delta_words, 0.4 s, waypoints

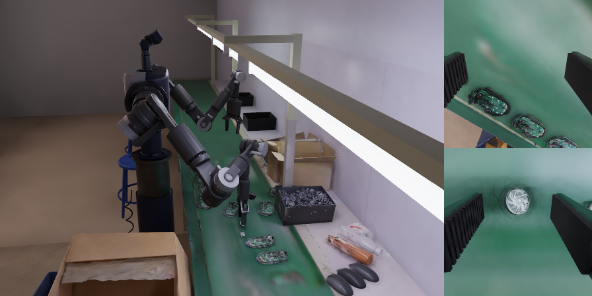R 87 869 1491, -1 100 -1, 13 -1 -99, 55. L 59 706 2206, -6 100 -3, 75 2 -67, 74. Camera 904, 0 34 94, 100 0 0

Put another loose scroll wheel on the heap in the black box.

R left 1 down 13 away 1 tipaway 0 close 6
